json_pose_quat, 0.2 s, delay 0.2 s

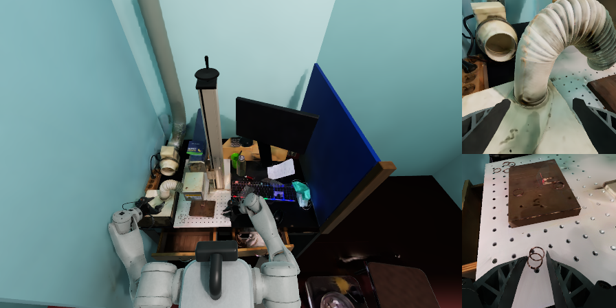R 426 12 14, 11 70 -70, 96 -25 -10, 29. L 460 400 126, 75 -31 -58, -38 -92 0, 82. Camera -84 -59 1163, 66 2 -76, 0 -100 -2
{"right": {"position": [0.426, 0.012, 0.014], "rotation": [0.269, -0.742, -0.549, -0.274], "gripper": 0.029}, "left": {"position": [0.460, 0.400, 0.126], "rotation": [0.090, 0.872, -0.175, 0.449], "gripper": 0.082}}

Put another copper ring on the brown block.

{"right": {"position": [0.427, 0.014, 0.008], "rotation": [0.269, -0.742, -0.549, -0.275]}}
